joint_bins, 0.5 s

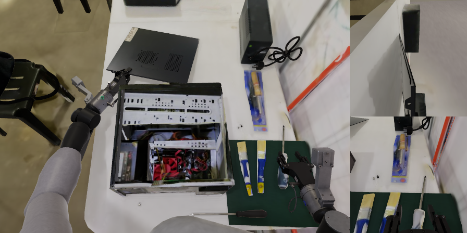R joints -36 45 3 -126 43 25 -14, 394 -258 94, 82 17 -55, 20 -98 0, 47. L joints -23 32 17 -45 -118 29 -20, 629 359 66, 94 -33 -10, 11 -1 99, 6. Camera 112 63 831, 42 9 -90, 21 -98 0

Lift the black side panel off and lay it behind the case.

128 128 128 128 128 128 128 169 128 128 129 127 127 128 128 0
